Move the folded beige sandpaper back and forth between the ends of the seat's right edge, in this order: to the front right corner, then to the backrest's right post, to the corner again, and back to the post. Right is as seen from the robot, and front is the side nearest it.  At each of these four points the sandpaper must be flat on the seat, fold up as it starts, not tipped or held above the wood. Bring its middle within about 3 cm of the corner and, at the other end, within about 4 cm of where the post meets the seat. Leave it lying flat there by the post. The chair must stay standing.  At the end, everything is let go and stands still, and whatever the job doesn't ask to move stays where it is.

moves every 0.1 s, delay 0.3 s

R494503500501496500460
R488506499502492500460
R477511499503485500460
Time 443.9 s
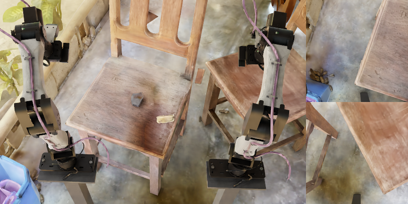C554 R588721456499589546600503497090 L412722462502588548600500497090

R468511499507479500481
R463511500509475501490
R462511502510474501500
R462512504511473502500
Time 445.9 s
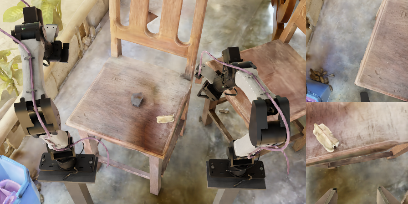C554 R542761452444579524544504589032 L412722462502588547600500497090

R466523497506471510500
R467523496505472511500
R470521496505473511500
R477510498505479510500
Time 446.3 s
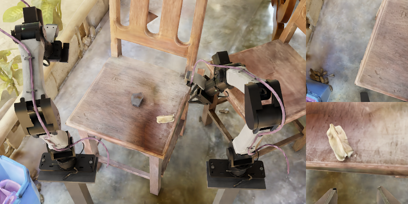C554 R533771452435576509519505598032 L412722462502588547600500497090

R479504501505484509500
R480500503505487509500
R481503502504489508500
R484504500502491507500
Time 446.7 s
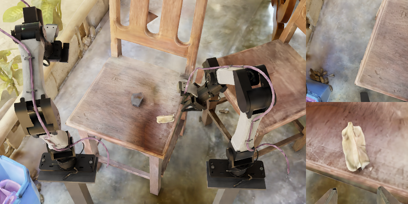C554 R528781450432573495498505600032 L412722462502588547600500497090

R487500501502493506500
R488499501501495506500
R488498501501496506500
R488499501500497506500
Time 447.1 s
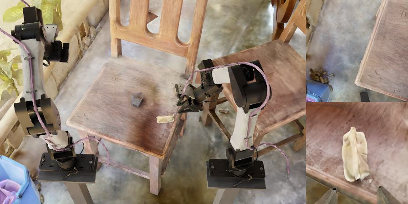C554 R524784450430571491490503599032 L412722462502588547600500497090

R488501500500498505500
R489502498499498505500
R491501497498499504500
R494500495496499504500
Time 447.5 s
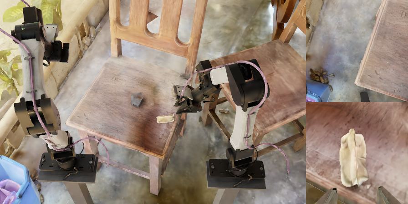C554 R523786451430571491488500599032 L412722462502588547600500497090

R495499494496500504500
R496499493495500503500
R496498493495499503500
R496498493495499503500
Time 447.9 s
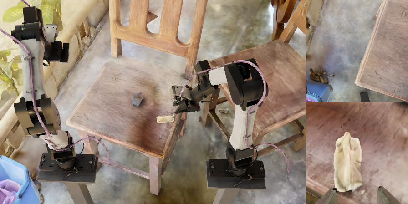C554 R521786452429570492487498599032 L412722462502588547600500497090

R496498494496499503500
R497498496497500502500
R498498497
R499499499
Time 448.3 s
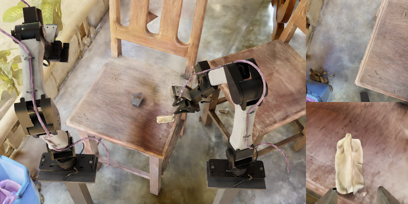C554 R521786452428569491487499599032 L412722462502588547600500497090

R500500499
hold
hold
hold
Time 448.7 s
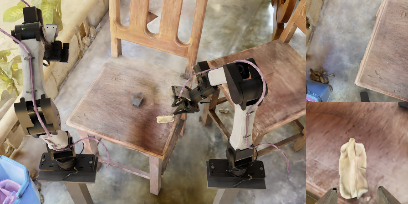C554 R520786451427568490487501599032 L412722462502588547600500497090

R493505498501498500500
R485510496501497500500
R486510496500497500500
R487512498
R490512501502500500500
R490512501502499500500
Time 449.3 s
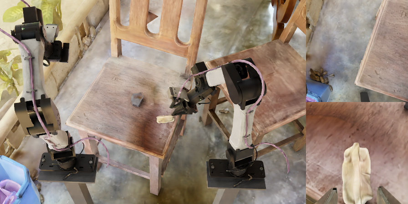C554 R517788448428568486483502599032 L412722462502588547600500497090

R491511501
R493510503
R495509505
R496510505503501500500
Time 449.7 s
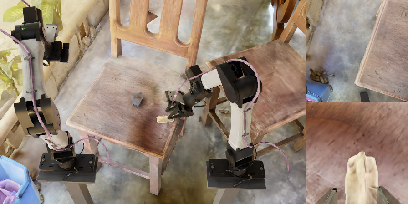C554 R514790447428567485482503598032 L412722462502588547600500497090

R498510503
R498510503
R498509503
R499507504
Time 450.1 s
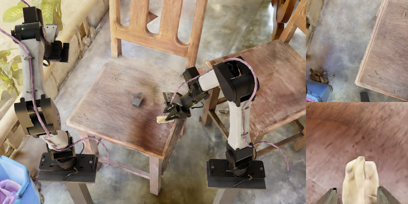C554 R512793447427567484482503598032 L412722462502588547600500497090

R500505503
R501504504
R501504503
R501504503
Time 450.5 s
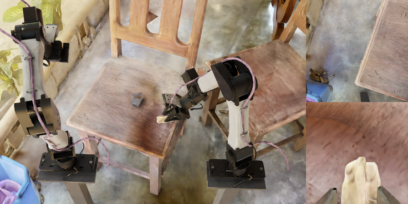C554 R511794447427567485482502598032 L412722462502588547600500497090

R501504503
R501504502
R502503502
R502502502
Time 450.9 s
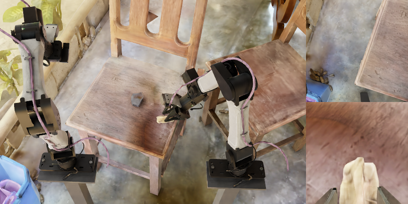C554 R511794448427567485482502598032 L412722462502588547600500497090

R501501501
hold
hold
hold
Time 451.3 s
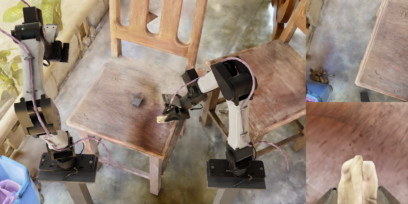C554 R511795448427567486482501598032 L412722462502588547600500497090

R500500500500500500468
R500500500500500500468
R500499500500500500488
hold
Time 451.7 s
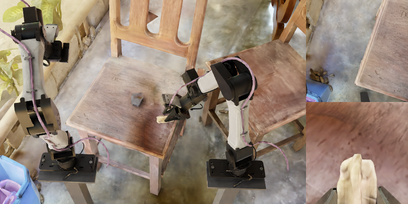C554 R511795448428568486482501598012 L412722462502588547600500497090

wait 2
R500488500
R500478499
R499467498500502500496
R498457499502504501496
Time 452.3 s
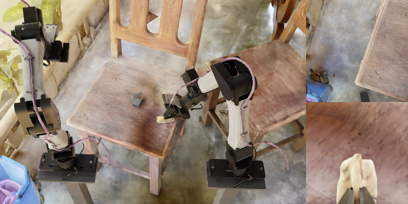C554 R511795448428568486482501598004 L412722462502588547600500497090

R496465496502507501496
R497478492501509500496
R498492486499512500496
R498496487499515500496
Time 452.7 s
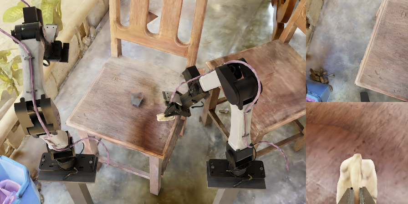C554 R511788447428568488484501599004 L412722462502588547600500497090

R495493492502516501496
R493488497505517502496
R492487500506518503496
R492488499505519503496
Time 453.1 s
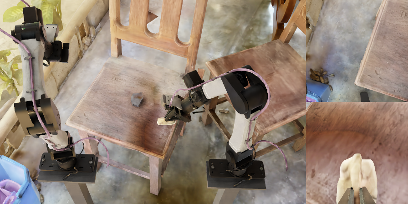C554 R512787438429570493496506600004 L412722462502588547600500497090

R492489499505520503496
R492488500505521503496
R493487500505521504496
R493486501506522504496
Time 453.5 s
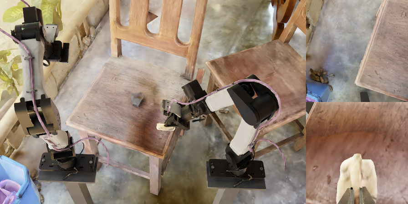C554 R511787432430571504510504599004 L412722462502588547600500497090

R493487501505522504496
R493487500505523504496
R493486502505523505496
R494486501505523505496
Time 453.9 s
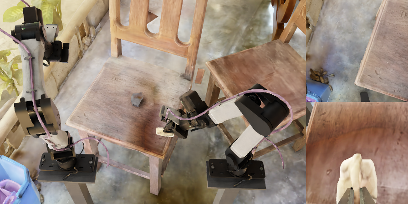C554 R510788426432572516525503597004 L412722462502588547600500497090

R495486502505523505497
R495486502505523505496
R495486502505523506496
R496487502505523506497
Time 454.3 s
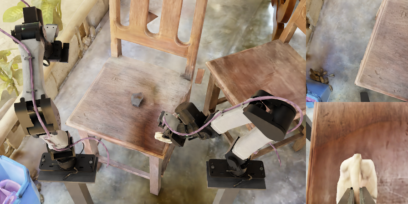C554 R509788420437573526540501592004 L412722462502588547600500497090

R498487501505523505496
R499488500504523505496
R498488497504522505497
R496487496504521505497
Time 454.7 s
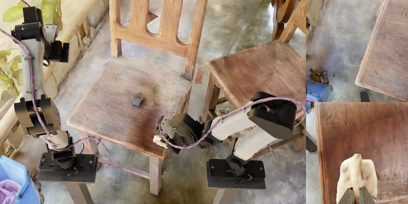C554 R508788416441572537553499585004 L412722462502588547600500497090

R495485502504517506497
R495489505504515506497
R496494506503513506497
R495498504503511505497
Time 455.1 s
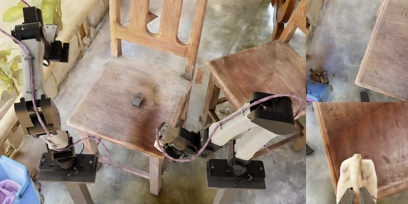C554 R508788410447572545563498578004 L412722462502588547600500497090

R492496502503509506497
R490493503504508507497
R488491503504507509497
R487491503504507509497
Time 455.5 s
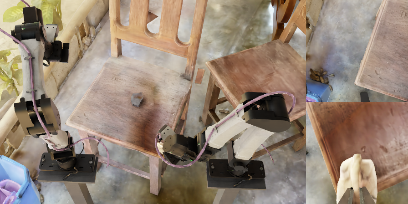C554 R510792409453573549569496572004 L412722462502588547600500497090

R488491503503507509497
R489490504503506508497
R489488505503505508497
R489487506504504507497
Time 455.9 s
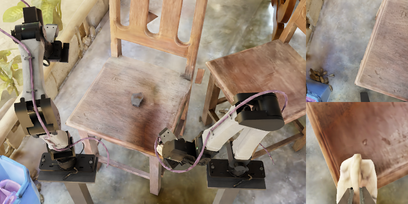C554 R510793408454572551571496570004 L412722462502588547600500497090

R489487505504503507497
R489487505504503506497
R489487505503503506497
R490489505503503505497
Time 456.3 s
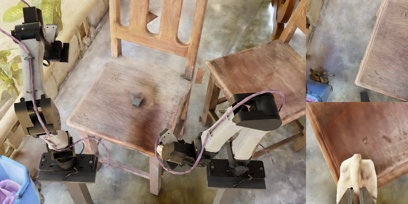C554 R510794408454572552572496569004 L412722462502588547600500497090

R492491503502502504497
R496495502
R499498501
hold
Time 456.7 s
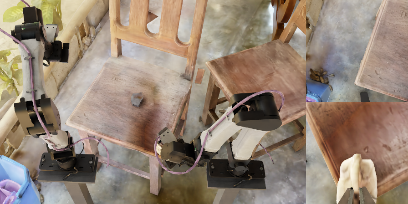C554 R508792409452569555574498567004 L412722462502588547600500497090

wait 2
R500505498
R501510496
R502513496
R503513497
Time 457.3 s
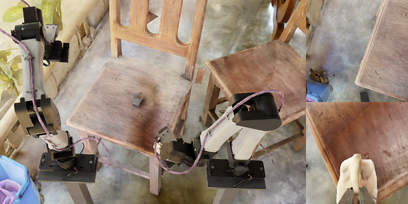C554 R507791410452567556575498566004 L412722462502588547600500497090

R505512498
R507513499
R508514500
R507513501
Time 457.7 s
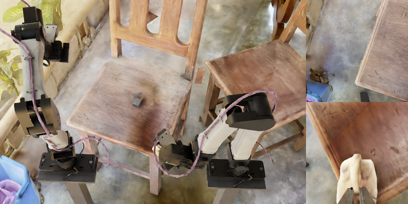C554 R506794408451567556574499567004 L412722462502588547600500497090

R506511501
R507511499
R507510498498499498497
R507510498497499498497
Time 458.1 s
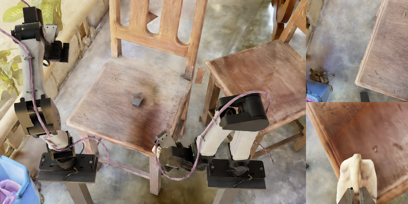C554 R506795408451566557575498567004 L412722462502588547600500497090

R507510498497499498497
R507510498497499497497
R507510498497499497497
R507510498497499497497
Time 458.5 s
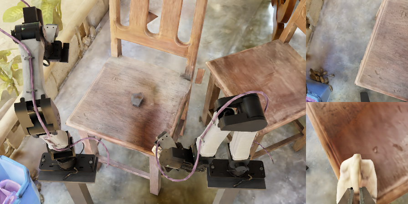C554 R506795408450565557575498567004 L412722462502588547600500497090

R507510498497499497497
R504497499497499497497
R501485500497499497497
R502482506497498497497
R504485511497498497497
R513499519498496494497
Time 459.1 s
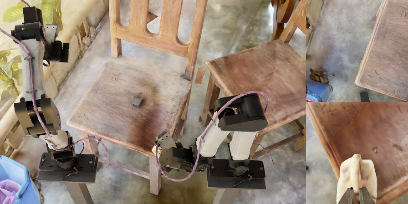C554 R506795408450565557575499567004 L412722462502588547600500497090

R516507522498494492497
R516509526498492493497
R513508526499490495497
R509505526499489497497
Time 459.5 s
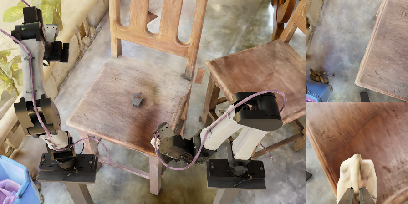C554 R506788415451565558577501564004 L412722462502588547600500497090

R506503525499487499497
R505501525499487500497
R505501524499486501497
R505502524499486500497
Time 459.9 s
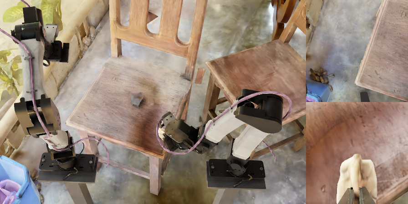C554 R512789428454568557577498564004 L412722462502588547600500497090

R504503524499486500497
R503503526499485500497
R500499530500485502497
R499495532501485503497
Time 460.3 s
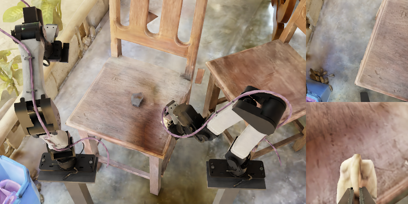C554 R517790439453569555575498566004 L412722462502588547600500497090

R500495531501485503497
R501496531500485503497
R503498530500485502497
R505501528499486502497
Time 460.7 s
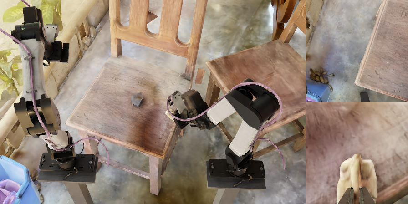C554 R521790453451569553573498569004 L412722462502588547600500497090

R506502526498486501497
R507504525497486501497
R507503526497486501497
R508504525497487502497
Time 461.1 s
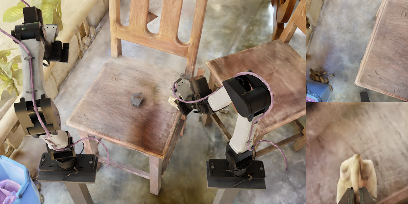C554 R525789467448568552569498572004 L412722462502588547600500497090

R509505523497487502497
R509506523496488502497
R510505523496489502497
R509505522496490503497
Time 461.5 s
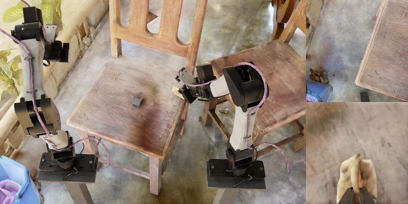C554 R530788481446568550566497575004 L412722462502588547600500497090

R509506518496491503497
R504507506495491503497
R501509501495492503497
R500511499495492503497
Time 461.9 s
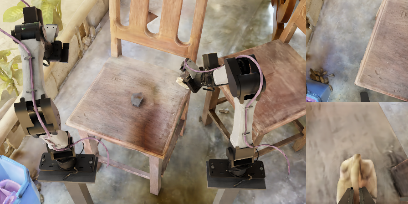C554 R535788493445568548563496578004 L412722462502588547600500497090

R500513498496493503497
R501514496496494504497
R500516492497495504497
R500516492497496503497
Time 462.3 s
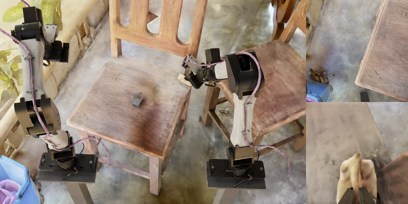C554 R536790497444569546561497579004 L412722462502588547600500497090

R500515492498496503497
R500513493499496503497
R501514493499496503497
R501516493499497503497
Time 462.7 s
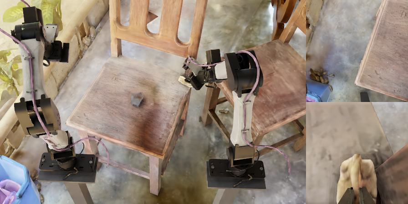C554 R536793496443569544560499580004 L412722462502588547600500497090

R502517492499497502497
R502517492498498502497
R503514492498498502497
R503514492
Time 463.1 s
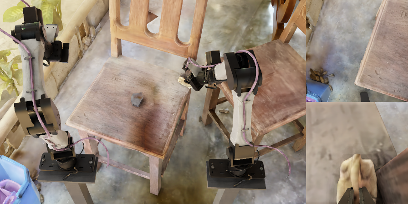C554 R536795496441568543558499581004 L412722462502588547600500497090

R503513492
R503513492
R503513492
R503513492
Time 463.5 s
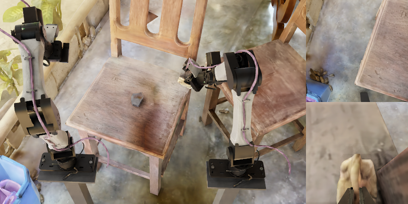C554 R536795497440568543558499581004 L412722462502588547600500497090

R502513492
R502512492497499499497
R502512492497499498497
R502512492497499498497
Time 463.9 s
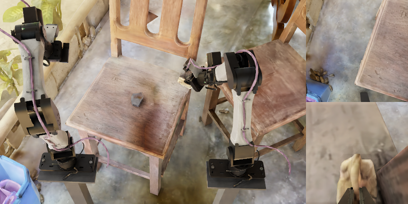C554 R536795497439566543558500582004 L412722462502588547600500497090

R501498496497499498497
R501484499497499498497
R498479493497500498497
R496475487497501499497
R491472477
R486473469500502501497
